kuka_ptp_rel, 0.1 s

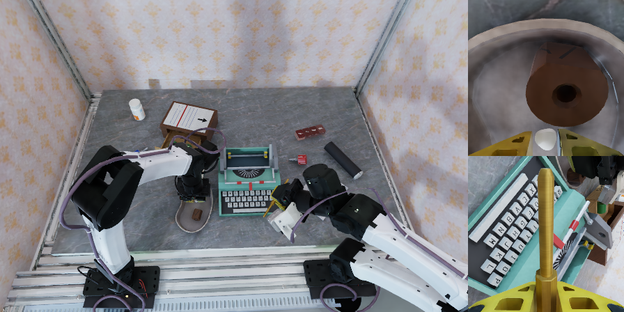R joints 38 40 29 -30 -11 -100, 176 -126 152, 45 60 -66, 39 53 75, 9. L joints -36 105 63 -47 0 -37, 241 110 21, 0 1 -100, -2 -100 -1, 11. Camera -161 14 866, 56 -3 -83, -4 -100 1

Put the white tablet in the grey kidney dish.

R: GRIP(0.0)
L: PTP_REL {A1 -0.01, A2 0.01, A3 0.09, A4 -0.04, A5 -0.01, A6 -0.01}
L: GRIP(8.0)
